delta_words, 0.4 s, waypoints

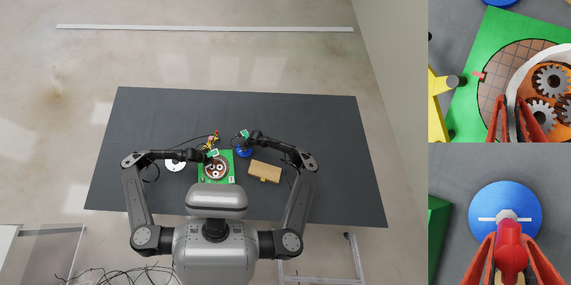R 195 1149 422, -6 98 18, 92 -2 38, 22. L -17 1120 334, 47 86 18, 35 1 -94, 8. Camera 1225, 0 93 37, 100 0 0

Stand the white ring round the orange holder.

R right 0 tipaway 0 close 22 L right 2 down 3 near 1 cw 1 close 8
